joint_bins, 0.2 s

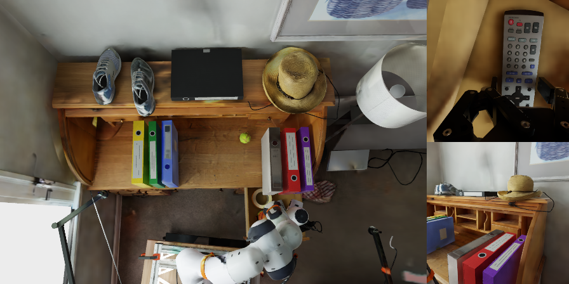R joints -60 57 2 -112 -6 169 -82, 296 -463 26, 0 0 -100, -48 88 0, 65. Camera 261 -41 1794, 24 3 -97, 10 -99 0

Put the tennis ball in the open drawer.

128 128 128 128 128 128 128 188
